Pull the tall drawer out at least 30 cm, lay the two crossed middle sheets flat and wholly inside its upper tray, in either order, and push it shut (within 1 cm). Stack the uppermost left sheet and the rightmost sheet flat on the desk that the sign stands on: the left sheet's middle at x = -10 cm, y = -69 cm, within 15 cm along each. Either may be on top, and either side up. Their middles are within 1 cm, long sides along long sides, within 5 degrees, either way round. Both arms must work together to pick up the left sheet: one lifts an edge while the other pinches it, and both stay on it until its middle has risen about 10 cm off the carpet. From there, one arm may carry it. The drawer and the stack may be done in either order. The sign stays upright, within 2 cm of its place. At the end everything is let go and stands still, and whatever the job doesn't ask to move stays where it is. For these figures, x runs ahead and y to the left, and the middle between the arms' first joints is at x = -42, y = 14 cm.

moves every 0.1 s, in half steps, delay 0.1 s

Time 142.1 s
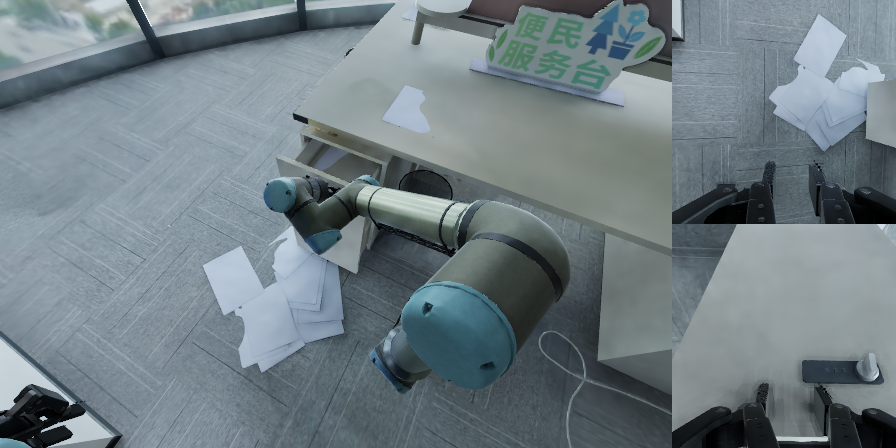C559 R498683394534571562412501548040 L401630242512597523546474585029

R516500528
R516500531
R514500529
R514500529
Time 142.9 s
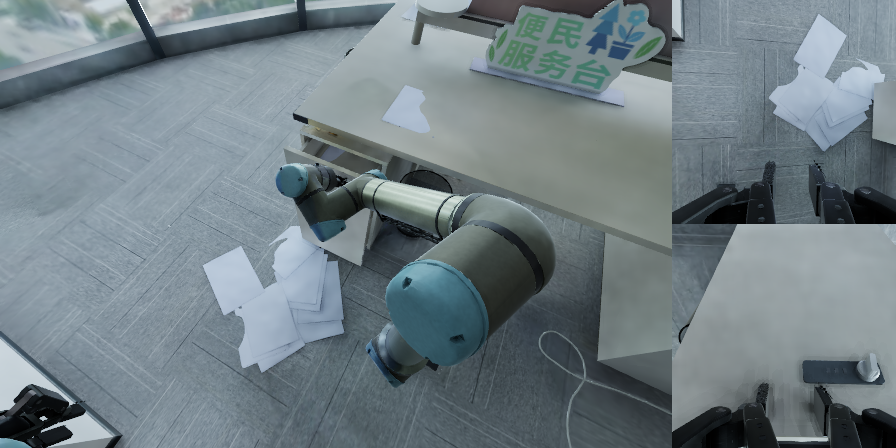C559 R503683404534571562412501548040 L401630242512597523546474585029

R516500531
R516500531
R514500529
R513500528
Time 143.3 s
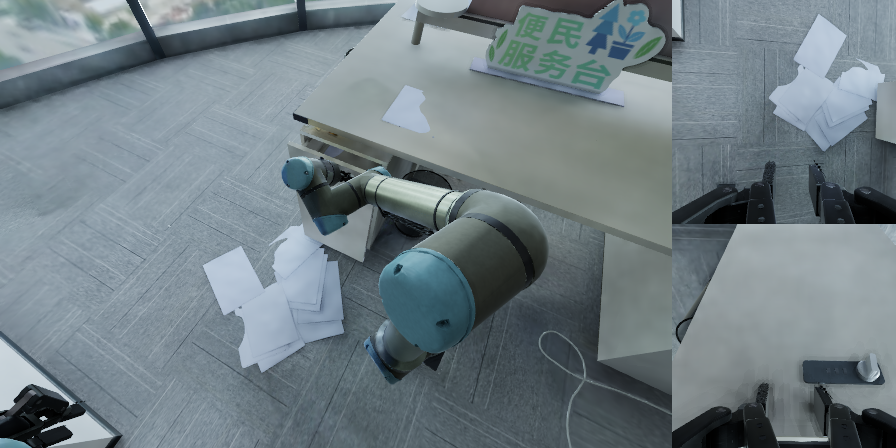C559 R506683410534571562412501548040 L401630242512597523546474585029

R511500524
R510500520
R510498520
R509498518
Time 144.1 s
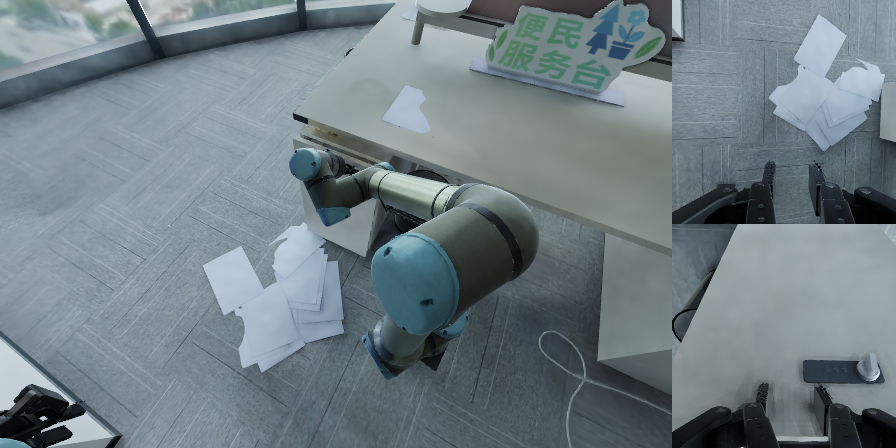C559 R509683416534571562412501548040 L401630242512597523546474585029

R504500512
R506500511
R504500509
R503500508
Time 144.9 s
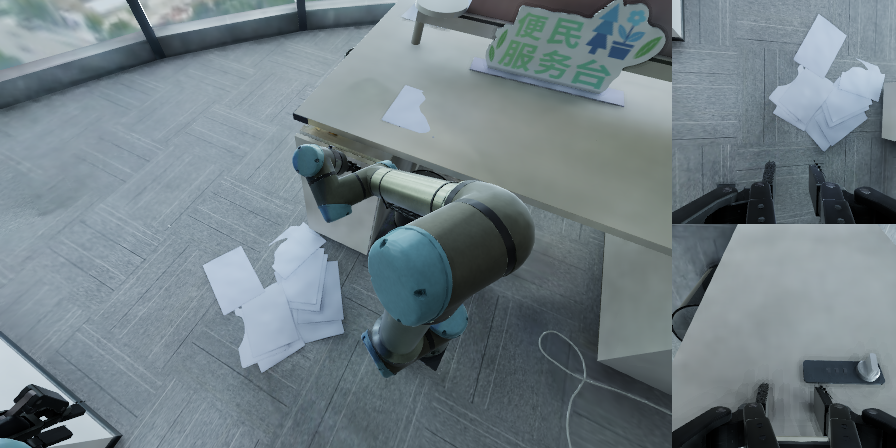C559 R511683419534571562412501548040 L401630242512597523546474585029

R502500506
R502500506
R503500508
R502498506
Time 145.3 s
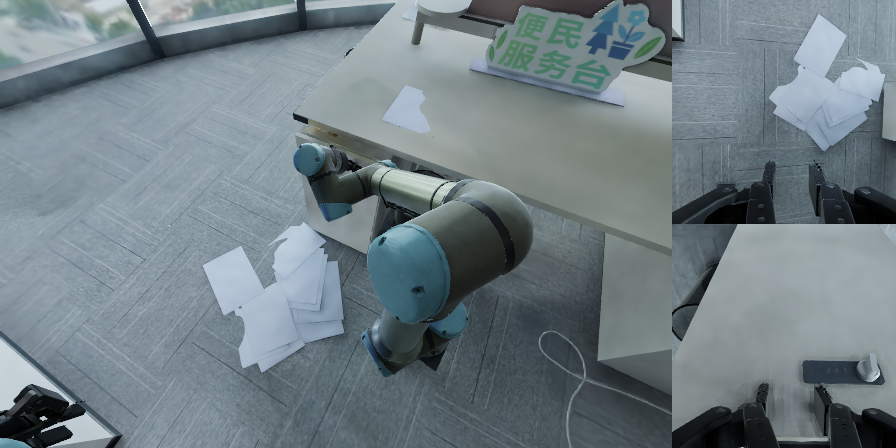C559 R511683419534571562412501548040 L401630242512597523546474585029

R503498508
R502500506
R503500508
R502500506
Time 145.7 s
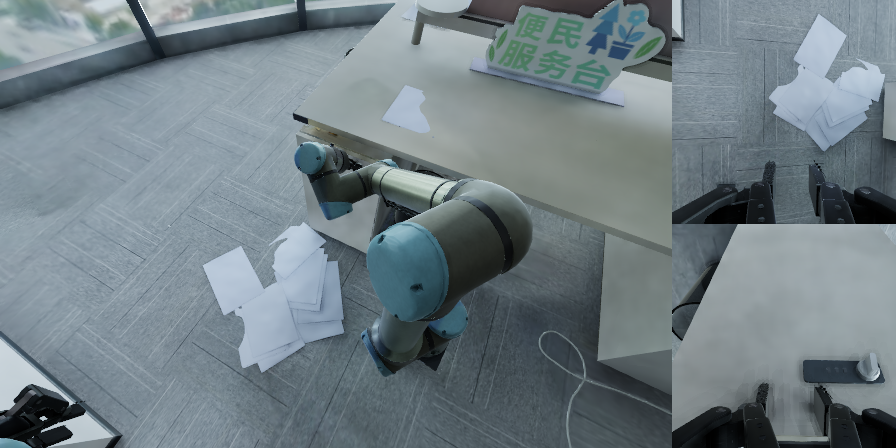C559 R512683420534571562412501548040 L401630242512597523546474585029

R501500504
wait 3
R493504498497496500500
R479516488489488498500
R456534471477472492500
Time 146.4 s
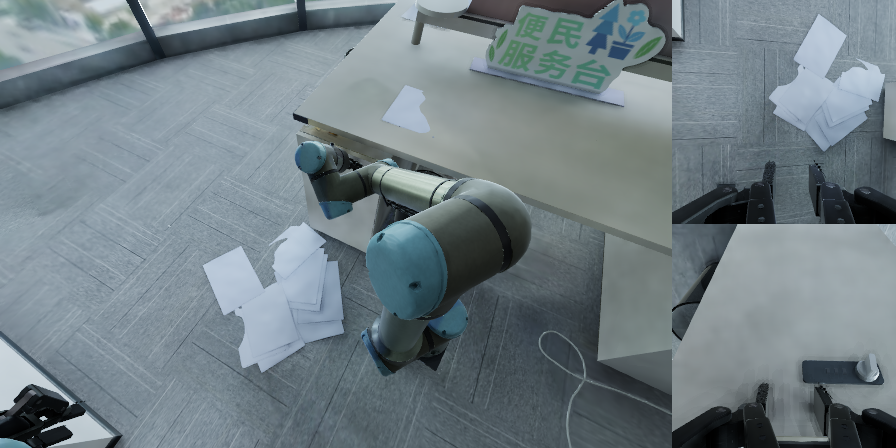C559 R511684420533572561411502546040 L401630242512597523546474585029

R436548451464458489500
R419560431456444488500
R409566411450436487500
R404568392446428488500
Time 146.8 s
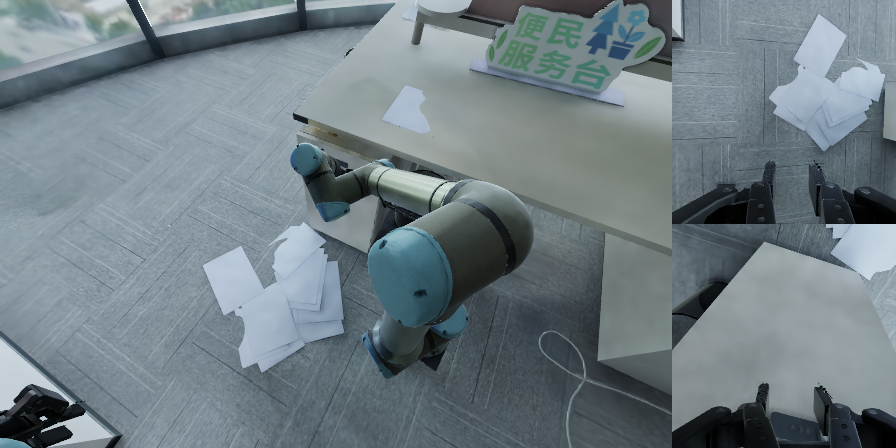C559 R498694409521584550402516514040 L401630242512597523546474585029

R405566376444424489500
R409558365445422493500
R417550359449424498500
R429538361453428500500
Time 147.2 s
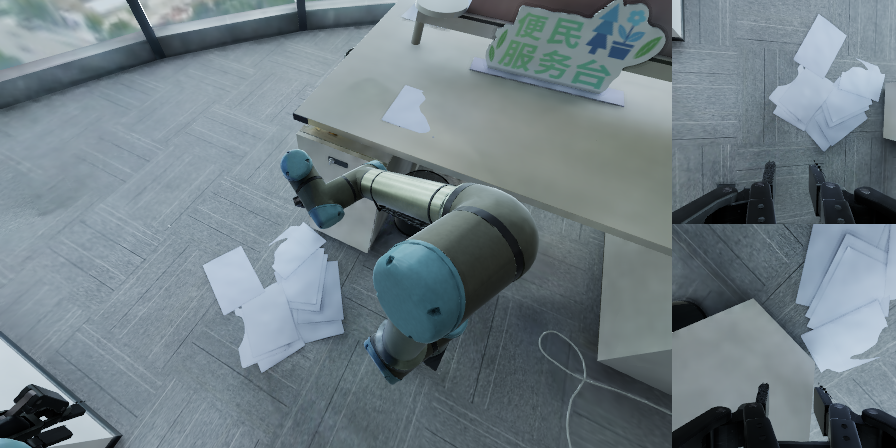C559 R482705386507597525409517461040 L401630242512597523546474585029

R441530371458438501500
R453522388465448504500
R467512412474460505500
R481506444484474505500
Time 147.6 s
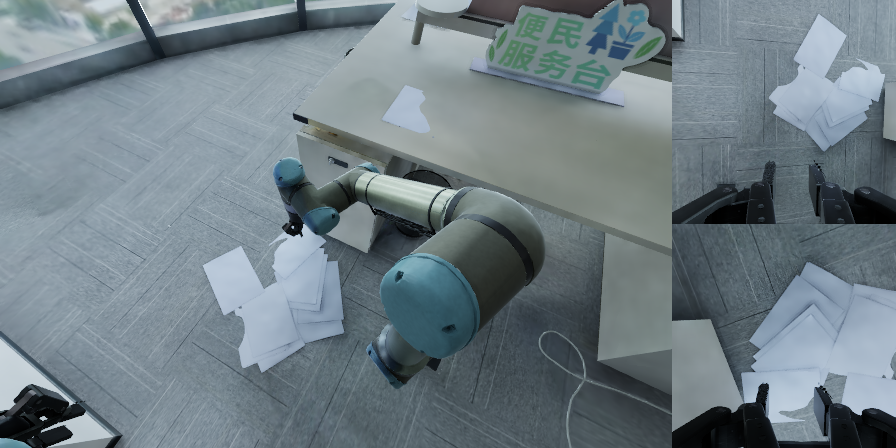C559 R473710366500600503428503430040 L401630242512597523546474585029

R492502473493488500500
R498500491
hold
hold
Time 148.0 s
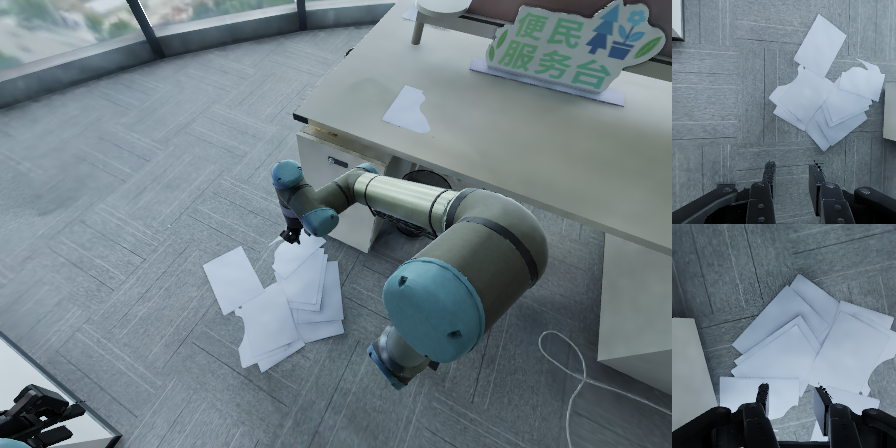C559 R472710362500600500432500427040 L401630242512597523546474585029

hold
R498502501
R494508509500494500500
R488520521500486500500
R481532534500476500500
R475544546500470500500
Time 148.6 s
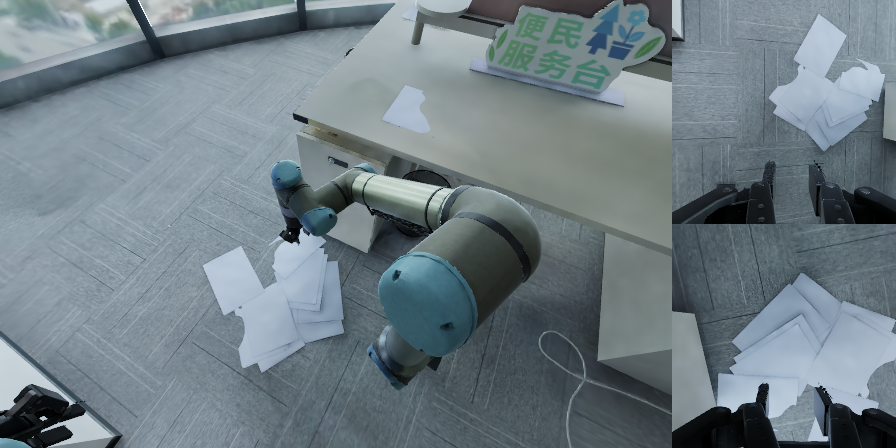C559 R470713365500600500437500422040 L401630242512597523546474585029

R471556554500464500500
R467568562500460500500
R465580566498454501500
R464592569498450501500
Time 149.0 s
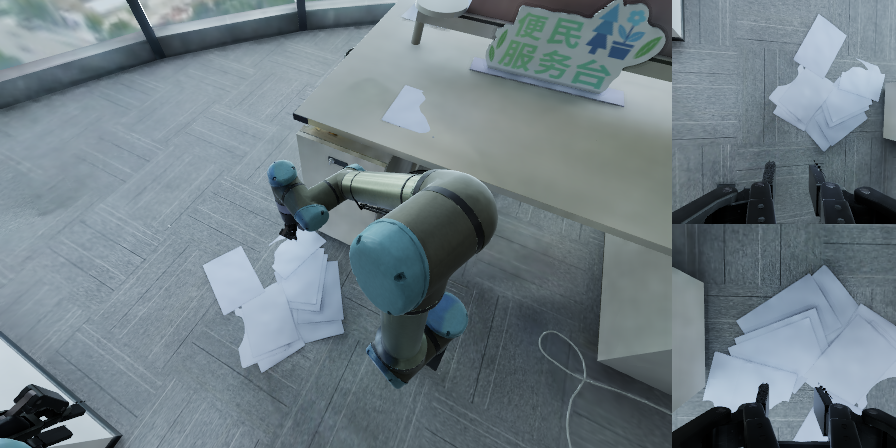C559 R464724376500600500458500409040 L401630242512597523546474585029

R467606570500446500500
R468616571500444500500
R471626569500442500500
R476632565499440498500
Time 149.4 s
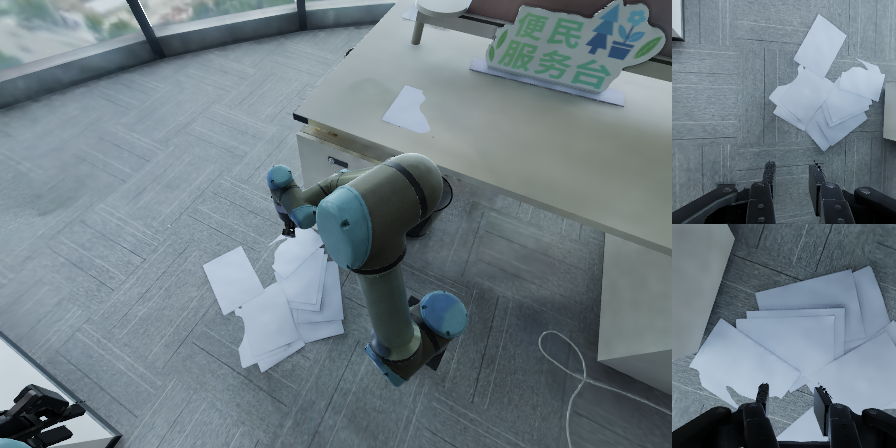C559 R458744388500600500492500400040 L401630242512597523546474585029

R480638557500440500500
R487642552500440500500
R491646544500442500500
R495644536500444500500
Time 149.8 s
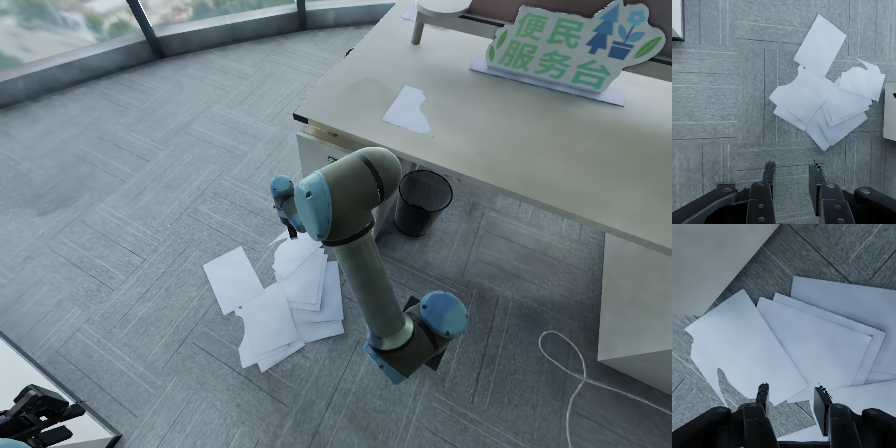C559 R455769398500600500529500404040 L401630242512597523546474585029

R500640530500448500500
R507632522500452500500
R506622515500456500500
R509612508500460500500
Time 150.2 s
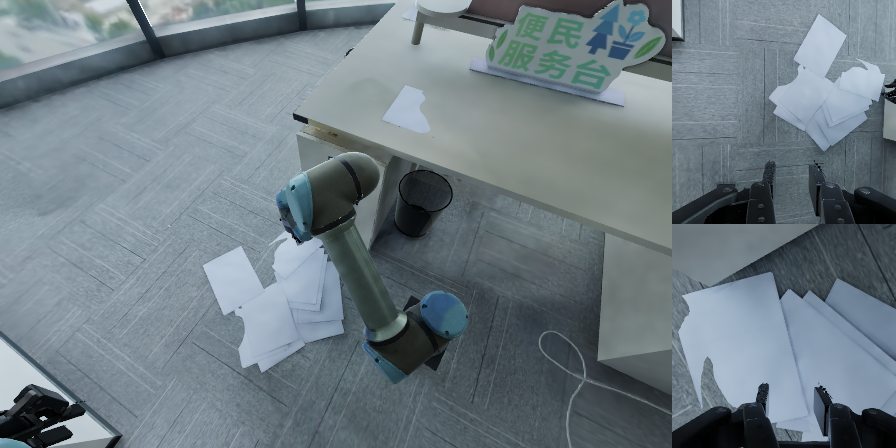C559 R455793402500600500557500418040 L401630242512597523546474585029

R509596506500464500500
R511578502500472500500
R508558501500480500500
R506538501500488500500
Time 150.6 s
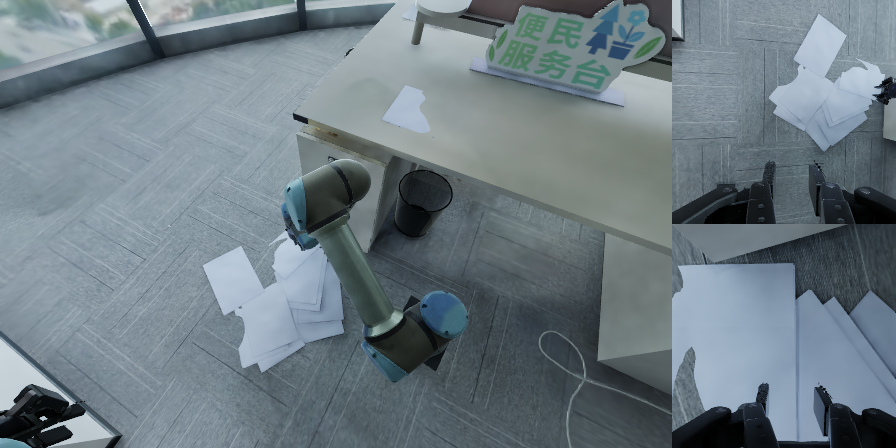C559 R457807403500600500572500431040 L401630242512597523546474585029

R503518500500494500500
R502506499
hold
hold
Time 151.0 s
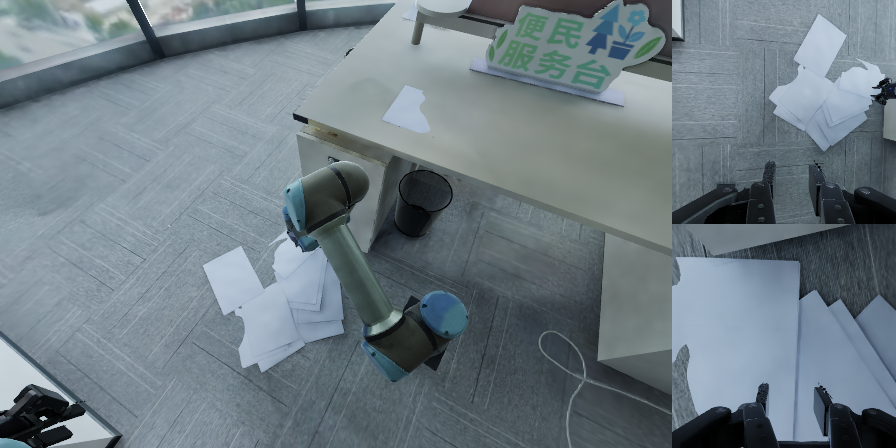C559 R457810403500600500574500433040 L401630242512597523546474585029

hold
R501530502
R508596504500502500500
R512654503500504500500
R516648498
R509582496
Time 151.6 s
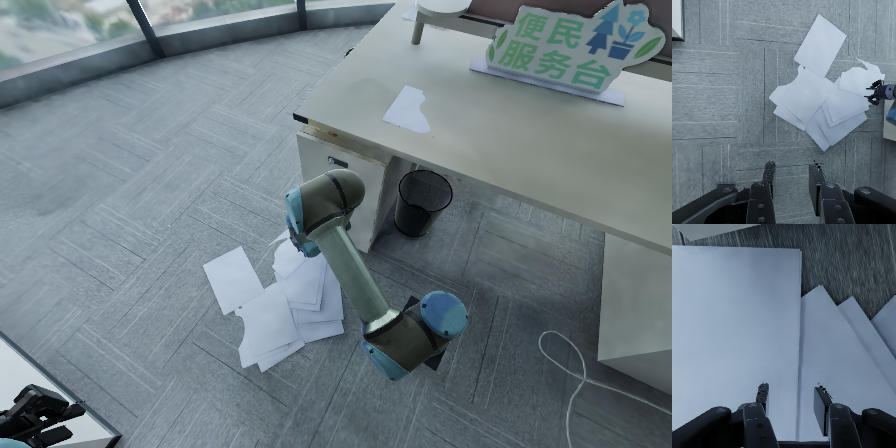C559 R459831403500600500573500431040 L401630242512597523546474585029

R504522499
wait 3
R498502501
R498506501
R498508501
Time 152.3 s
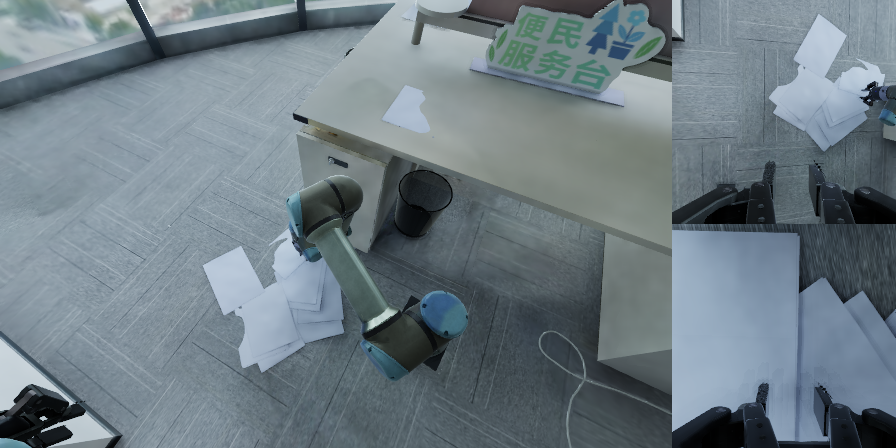C559 R459834403500600500573500431040 L401630242512597523546474585029

R502510499
R500508500
R500508500
R500508500
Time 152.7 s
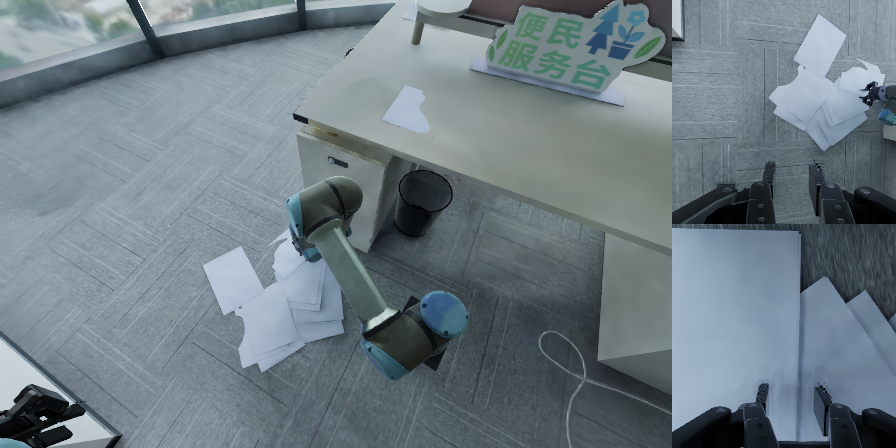C559 R459835403500600500573500431040 L401630242512597523546474585029

R502508499
R500508500
R500508500
R500508500
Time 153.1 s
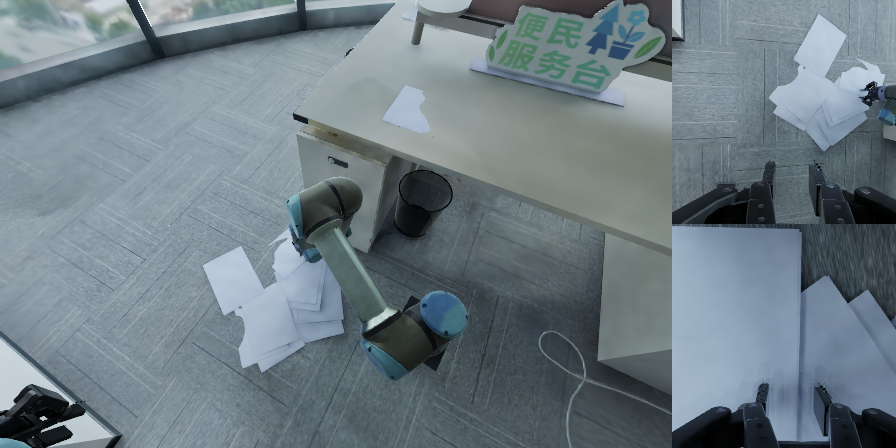C559 R459836403500600500573500431040 L401630242512597523546474585029

R500506500
R500506500
R500508500
R502508499
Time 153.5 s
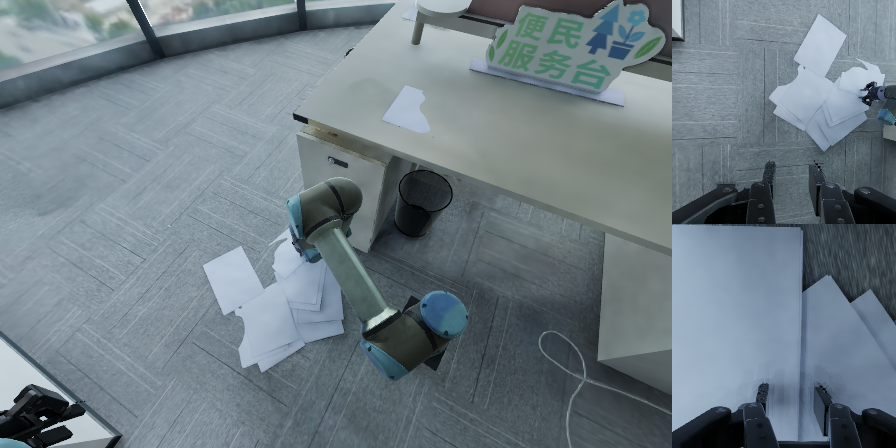C559 R459837403500600500573500431040 L401630242512597523546474585029

R500506500
R500504500500498500460
R500502500500498500460
R500502497500500500463
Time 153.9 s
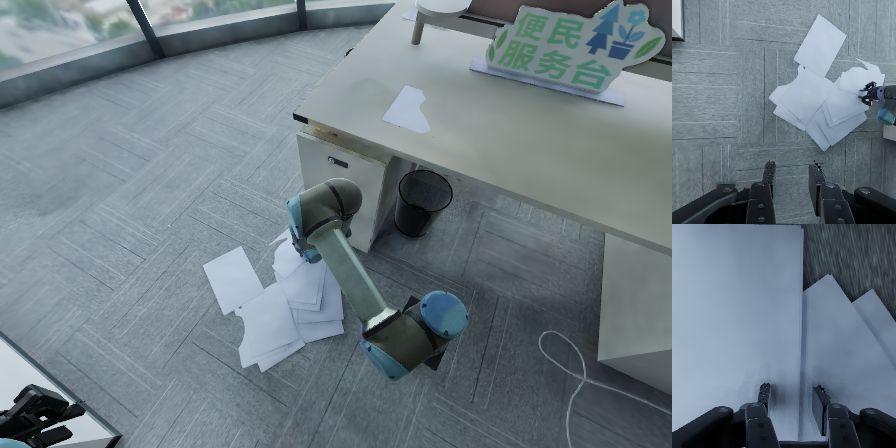C559 R459838403500600500573500432021 L401630242512597523546474585029

R500502497500500500480
R500502500500500500492
R500502500499500498492
R500500500499500498492
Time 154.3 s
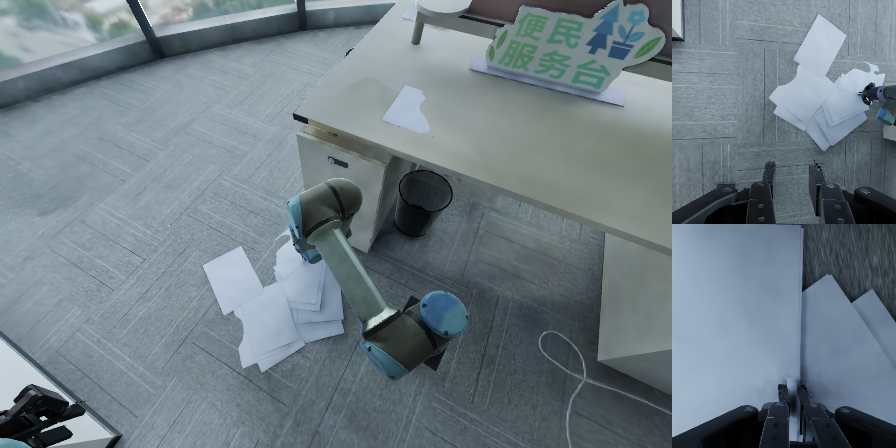C559 R459838403500600500573500432009 L401630242512597523546474585029

hold
hold
hold
hold
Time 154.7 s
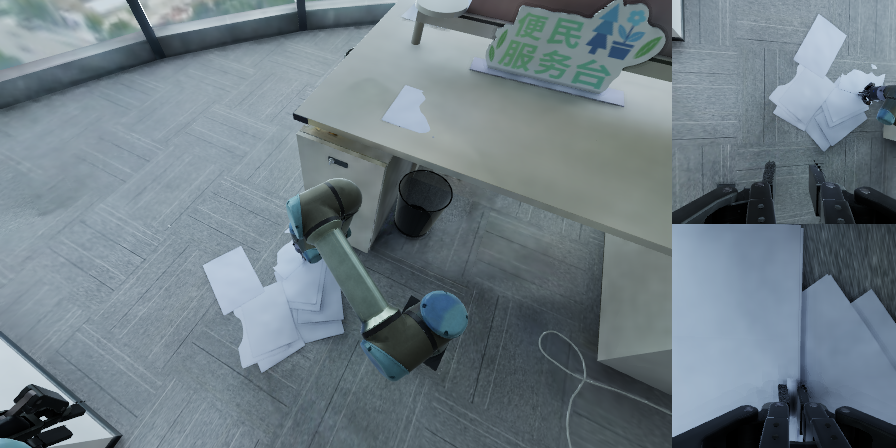C559 R459838403501600499573499432009 L401630242512597523546474585029

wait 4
R497488502
R494476505
R495466506
R495466506
R496466505
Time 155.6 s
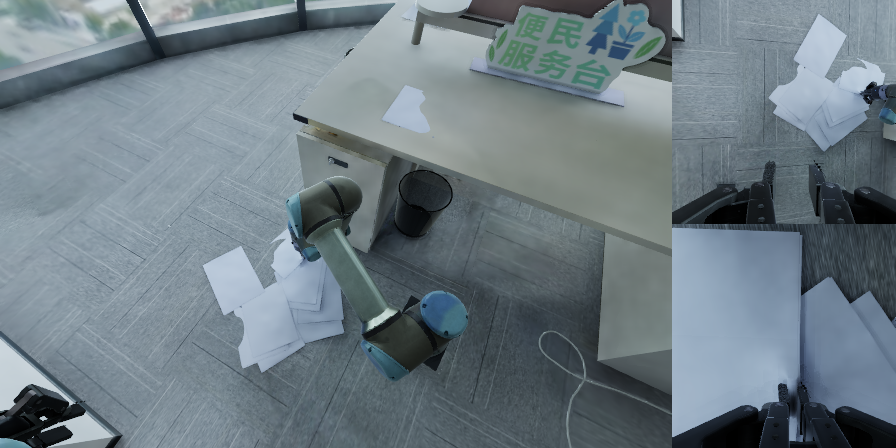C559 R458833404500600500573499432009 L401630242512597523546474585029

R495468506
R495468504
R495474504
R494472502
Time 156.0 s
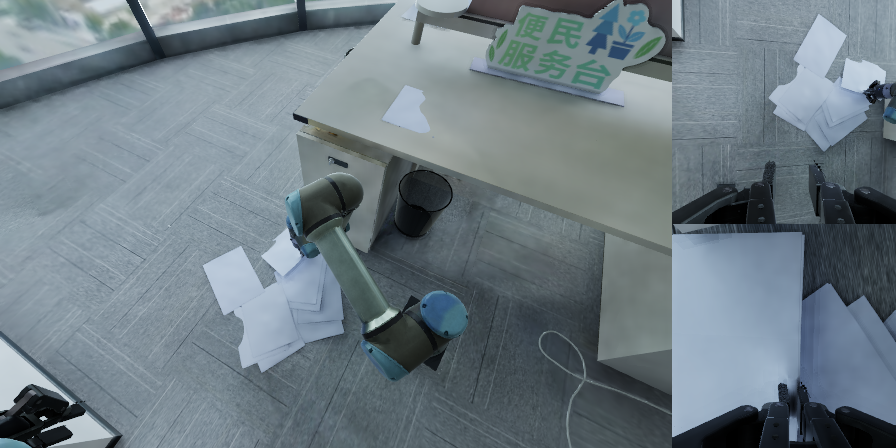C559 R458828405500600500573499432009 L401630242512597523546474585029

R492472503
R491466504
R491468504
R491468502
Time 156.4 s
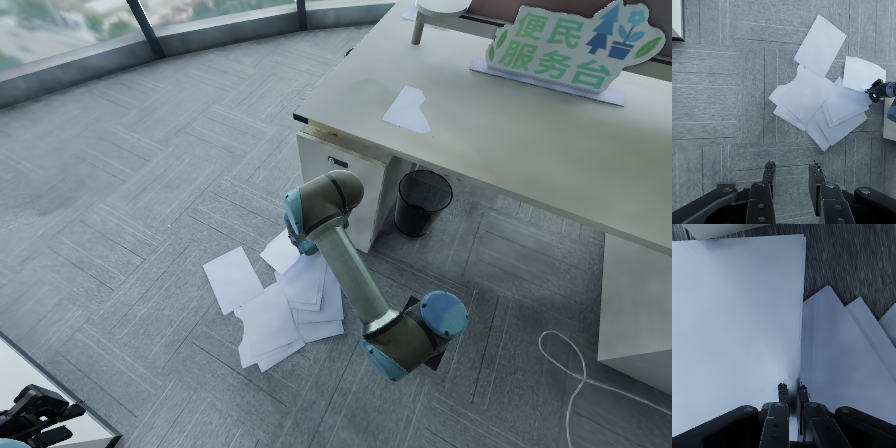C559 R456822405500600500573499432009 L401630242512597523546474585029

R491468502
R491466502
R494476502
R490478500
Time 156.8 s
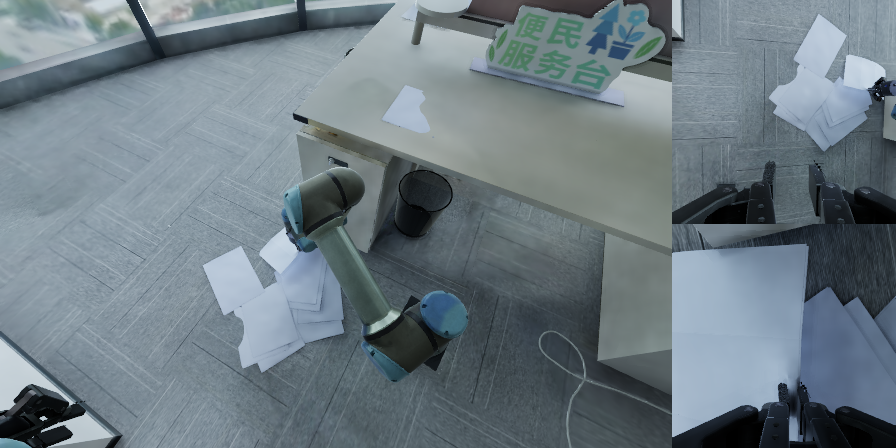C559 R454817406500600500573499432009 L401630242512597523546474585029

R485480496
R479472496
R479472496
R479472496
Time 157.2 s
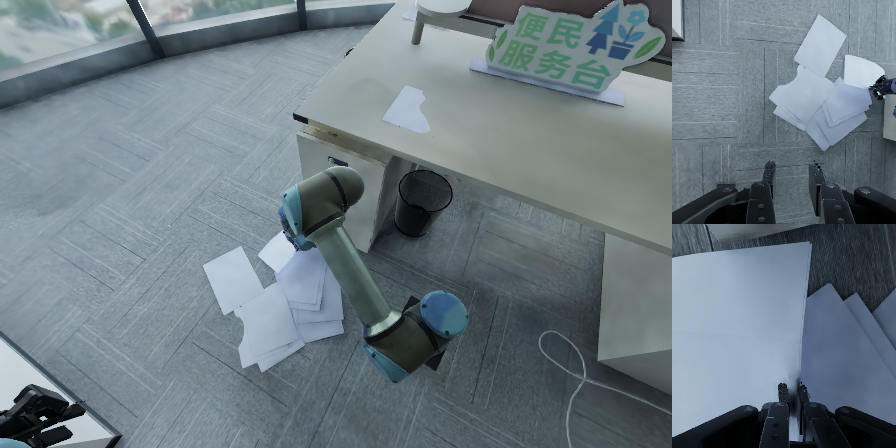C559 R452813405501600499573499432009 L401630242512597523546474585029

R479474496
R479474496
R486478498
R483478498
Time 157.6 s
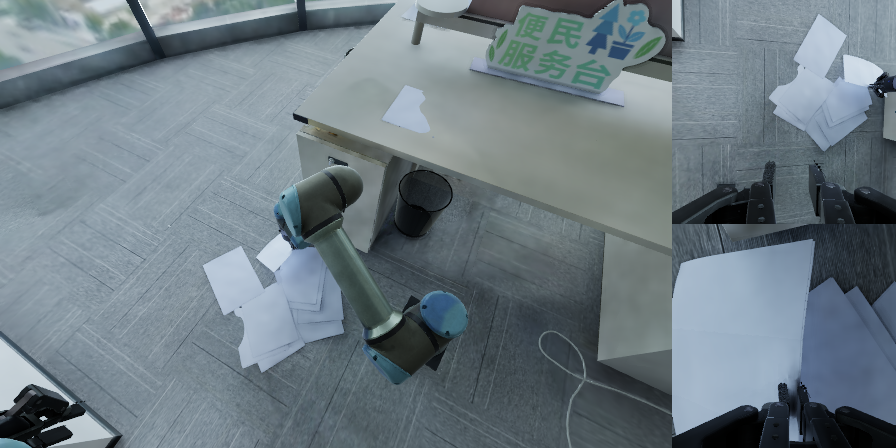C559 R448808404501600499573499432009 L401630242512597523546474585029

R482480496
R477476492
R478476494
R476474495
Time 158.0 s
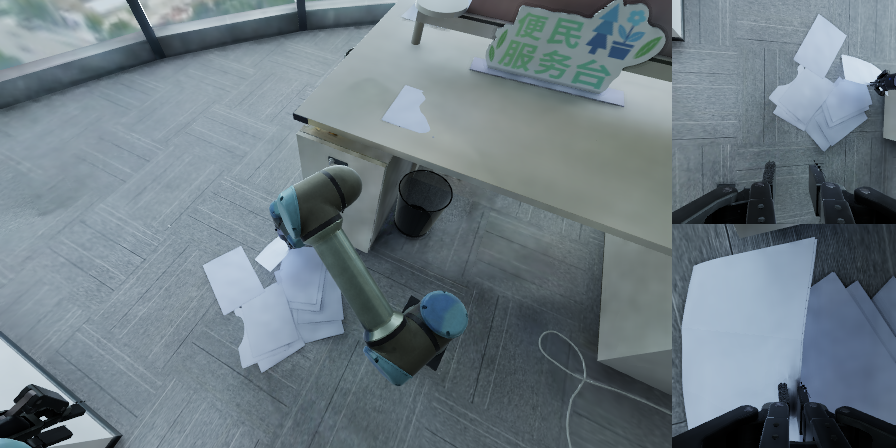C559 R445804403501600499573499432009 L401630242512597523546474585029

R476474495
R476474495
R481480494
R481482494
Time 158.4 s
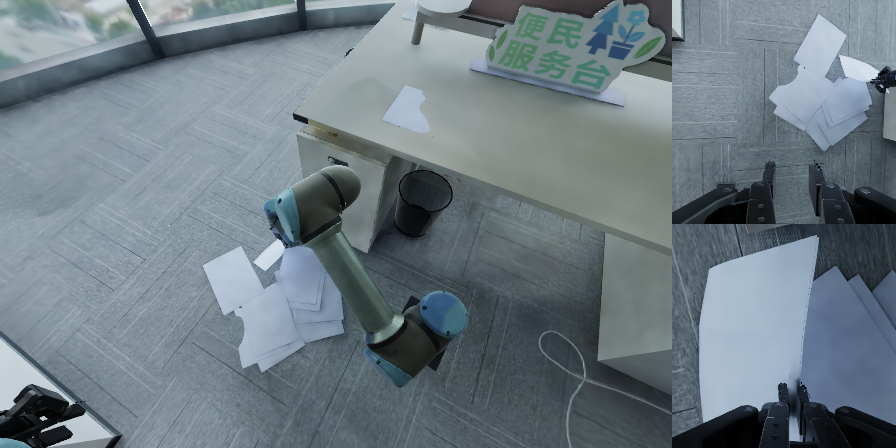C559 R441800402501600499573499432009 L401630242512597523546474585029

R478482494
R474478495
R474478495
R474480495
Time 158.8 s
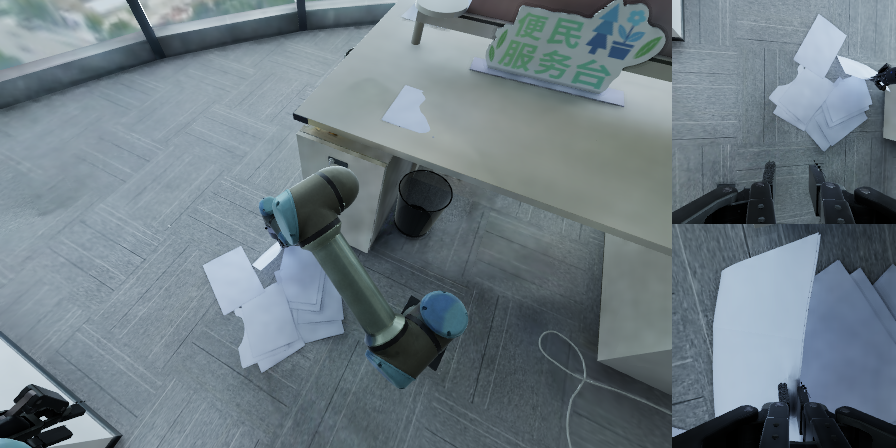C559 R437797400501600499573499432009 L401630242512597523546474585029

R472480493
R472480493
R478482494
R478484497
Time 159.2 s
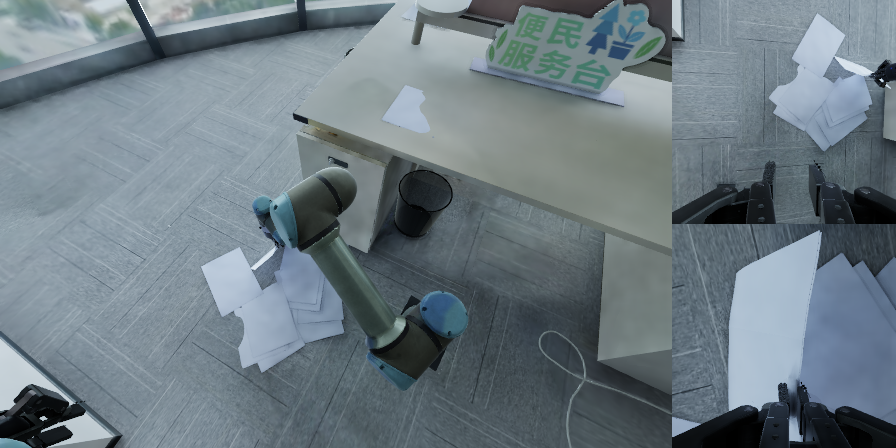C559 R432794399501600499573499432009 L401630242512597523546474585029

R476484495
R471482494
R472480493
R471480494
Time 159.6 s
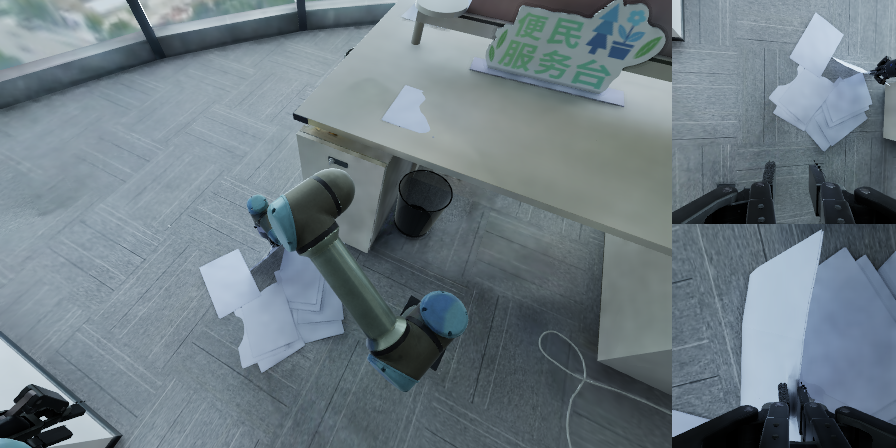C559 R428791398501600499573499432009 L401630242512597523546474585029

R472480493
R471482494
R476486495
R476484495
